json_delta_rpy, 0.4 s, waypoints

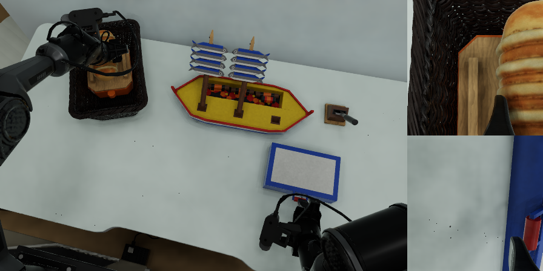R 277 -213 62, 70 0 -72, 72 1 70, 27. L 544 353 130, 51 22 -83, 39 -92 -1, 55. Camera 116 -16 823, 36 8 -93, 23 -97 0

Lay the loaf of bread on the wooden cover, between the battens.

{"right": {"position": {"x": 0.0, "y": 0.1, "z": -0.1}, "grip": 0.29}, "left": {"position": {"x": -0.7, "y": 3.8, "z": 2.6}, "rotation": {"roll": 0.5, "pitch": 0.3, "yaw": 0.1}, "grip": 0.45}}
